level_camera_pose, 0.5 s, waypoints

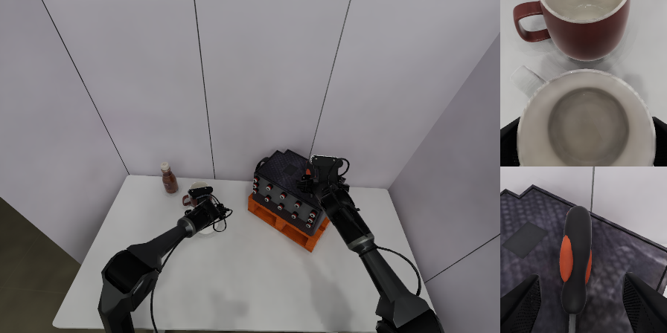R 223 589 494, 8 59 81, 100 -1 -9, 60. L -144 817 504, -17 86 48, 96 4 28, 87. Camera 901, 2 74 68, 100 -3 0
R556647374508559581600499491060 L464704376483586548596504528087

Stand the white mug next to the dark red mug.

R555653381509566575599499488052 L465708376483586548596503528100
